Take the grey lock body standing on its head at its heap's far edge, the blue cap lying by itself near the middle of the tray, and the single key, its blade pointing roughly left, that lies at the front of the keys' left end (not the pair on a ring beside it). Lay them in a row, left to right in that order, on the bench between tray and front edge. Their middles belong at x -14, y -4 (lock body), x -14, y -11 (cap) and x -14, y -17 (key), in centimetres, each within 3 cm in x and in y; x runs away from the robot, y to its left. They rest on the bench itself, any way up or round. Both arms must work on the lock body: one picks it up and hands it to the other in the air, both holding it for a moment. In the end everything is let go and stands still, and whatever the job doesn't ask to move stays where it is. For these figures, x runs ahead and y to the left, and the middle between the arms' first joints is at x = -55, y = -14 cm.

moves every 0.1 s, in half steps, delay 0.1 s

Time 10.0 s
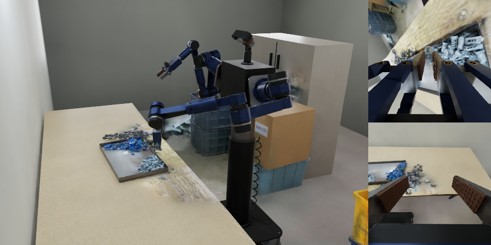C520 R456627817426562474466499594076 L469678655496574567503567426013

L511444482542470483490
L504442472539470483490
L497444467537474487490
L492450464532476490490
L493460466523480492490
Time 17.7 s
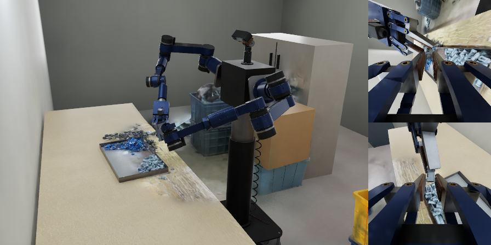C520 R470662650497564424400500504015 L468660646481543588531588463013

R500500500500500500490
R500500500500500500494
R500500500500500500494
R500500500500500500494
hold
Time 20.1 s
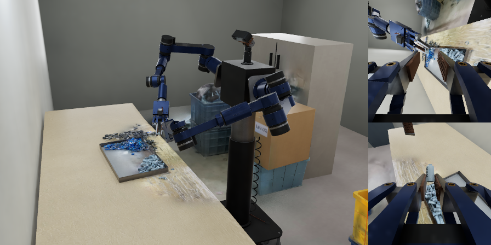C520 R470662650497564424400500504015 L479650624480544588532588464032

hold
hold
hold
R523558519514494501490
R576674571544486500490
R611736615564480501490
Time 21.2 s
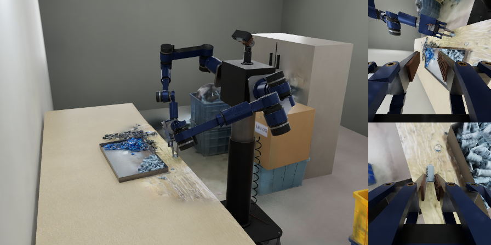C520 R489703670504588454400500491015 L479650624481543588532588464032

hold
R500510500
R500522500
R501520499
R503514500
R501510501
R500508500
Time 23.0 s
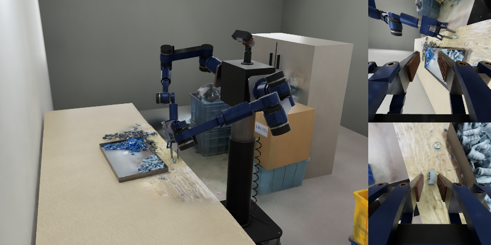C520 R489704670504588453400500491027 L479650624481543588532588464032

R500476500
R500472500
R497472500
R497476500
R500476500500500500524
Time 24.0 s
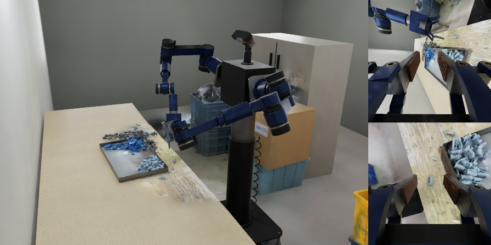C520 R488691670504588453400500491050 L479650624481543588532588464032

hold
hold
R472504502503508500500
R396514511507532499500
R317524532511560498500
R275528560514576495500
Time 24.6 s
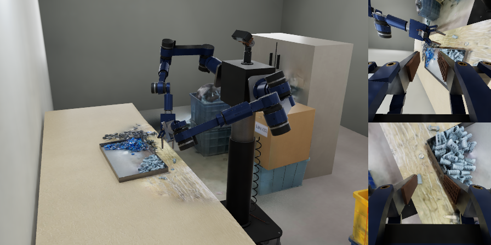C520 R467694673494591458401501516050 L479650624481543588532588464032

R277526582513578496500
R317520587511566498500
R388512562507540499500
R461504522503516500500
R494502503
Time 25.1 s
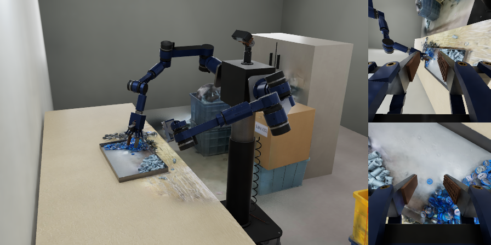C520 R427698691478594474421499562050 L479650624481543588532588464032

R500500500
hold
hold
R500512497
R499522499
R500526500
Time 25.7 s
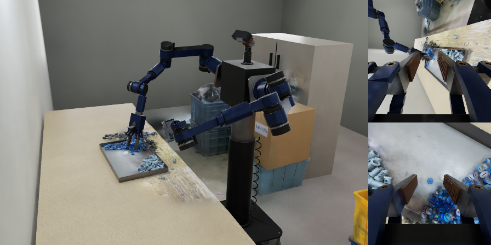C520 R427701691479594474422500562050 L479650624481543588532588464032

R499526499
R499528499
R499528499
R500520500
R503514500
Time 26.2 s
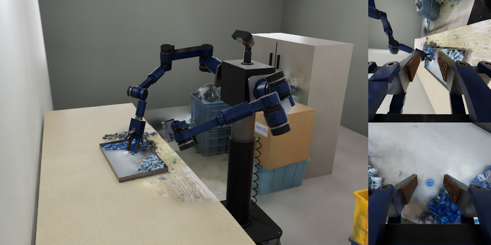C520 R427707690479594474422500562050 L479650624481543588532588464032

R500510500
R500508500
R500504500500500500495
R500500500500498500495
R500500500500498500490
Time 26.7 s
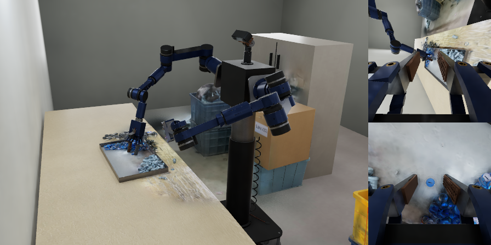C520 R427708690479594474421499561046 L479650624481543588532588464032

R500500500500500500490
R500500500500500500490
R500500500500500500490
R500500500500500500490
R500500500500500500490
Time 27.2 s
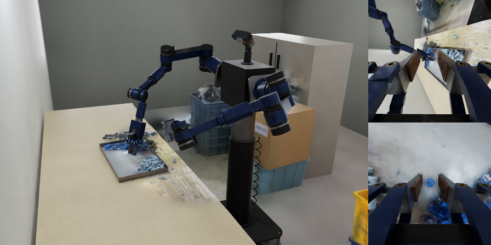C520 R427708690479594474421500561027 L479650624481543588532588464032

R500500500500500500490
R500500500500500500490
R499500501500500500491
R500502503500500500492
R500502500500500500495
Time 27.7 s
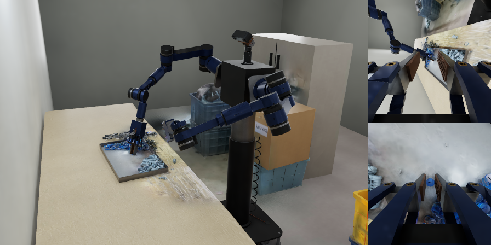C520 R428708689479594473421500561016 L479650624481543588532588464032

R499500501500500500495
R499488501500500500505
R499478501
R500474503
R500472500
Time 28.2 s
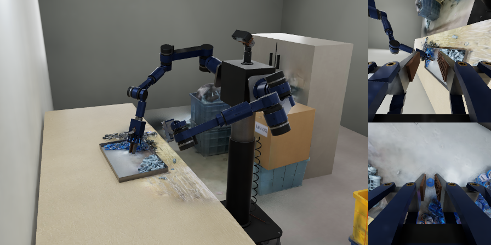C520 R427705691479594474421499561016 L479650624481543588532588464032

R499478499
R500478500
R500474500
R499472499
R499472499
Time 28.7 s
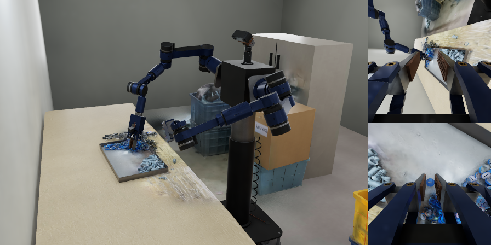C520 R427699690479594474421499561016 L479650624481543588532588464032

R500476500
R500488500
hold
hold
hold
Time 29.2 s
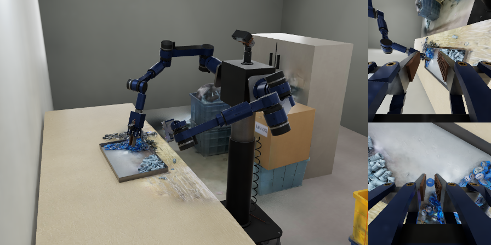C520 R427696690479594474421499561016 L479650624481543588532588464032

R523504492500492500500
R585512474500472500500
R655518458500450500500
R700520460501436499500
R708518475500436500500
R682512491500446500500
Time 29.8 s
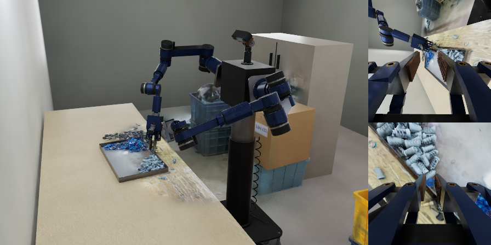C520 R473700682495594467401500515016 L479650624481543588532588464032

R616506502500464500500
R542500502499486499500
R506500500
hold
hold
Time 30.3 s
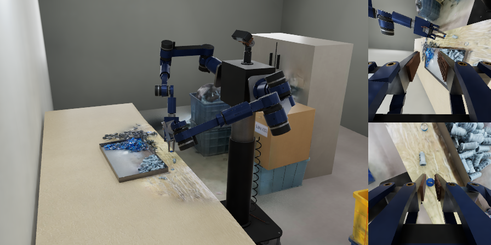C520 R483700682499594466400500503016 L479650624481543588532588464032

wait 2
R501512501
R500524500
R500518500
R501518501
R500524500
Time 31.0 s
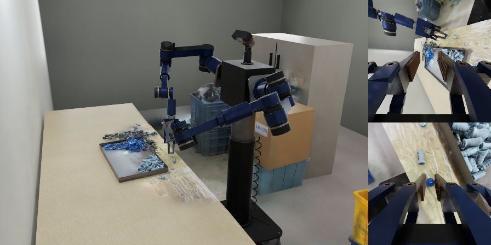C520 R483705682499594466400500503016 L479650624481543588532588464032

R501518501
R501512501
R500512500
R500510500
R500508500
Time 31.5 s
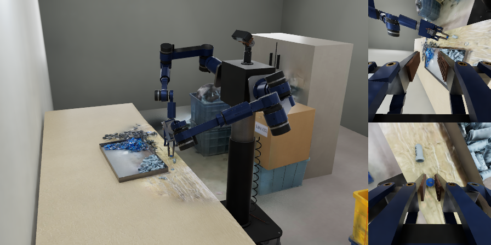C520 R483708682499594466400500503016 L479650624481543588532588464032

R500504500500500500514
R500500500500500500512
R500500500500500500508
hold
hold
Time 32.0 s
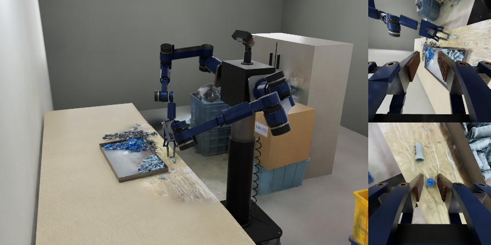C520 R483708682499594466400500503027 L479650624481543588532588464032

hold
R500488500
R500476500
R499472499
R500476500
R500476500500500500540
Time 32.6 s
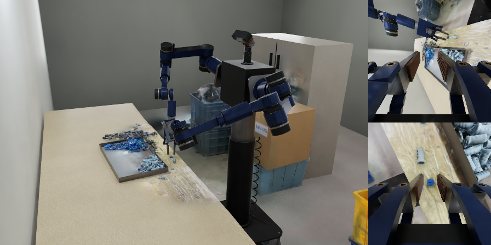C520 R483704682499594466400500503027 L479650624481543588532588464032

R499474499500500500540
R499472499499500501537
R499476501499502501518
R499488501500502500507
hold
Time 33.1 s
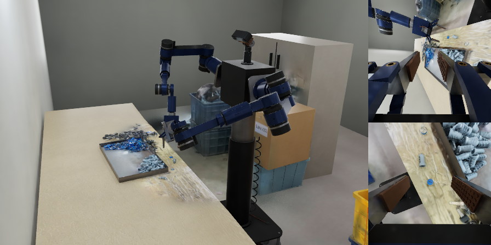C520 R483698682499594466400500504074 L479650624481543588532588464032

hold
hold
R484506515507498502500
R445518559521496505500
R413526604535492506500
R407522626541492500500
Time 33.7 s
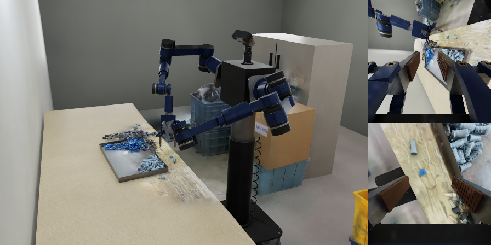C520 R472701695497598481400496498074 L479650624481543588532588464032

R426512620537494496500
R457504580524496494500
R485500528509498498500
hold
hold
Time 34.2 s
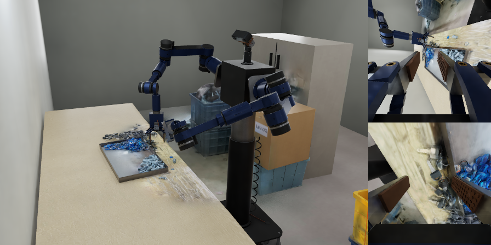C520 R461702713500600500400500495074 L479650624481543588532588464032

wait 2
R506508500
R510514502
R510514502500498500500
R510514502
R507512502
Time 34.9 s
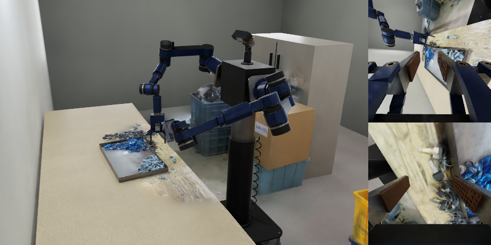C520 R463705713500600500400500494074 L479650624481543588532588464032

R507510502500498500500
R507510502
R504508502
R503506500
R506506500
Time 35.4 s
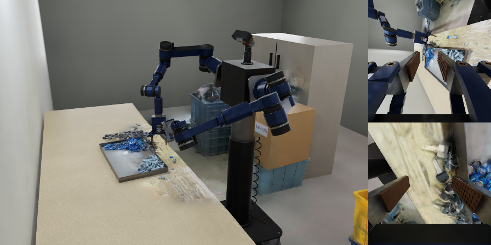C520 R464707713500600500400500493074 L479650624481543588532588464032

R506506500500498500500
R503506500
R503506500
R504506502
R503504503
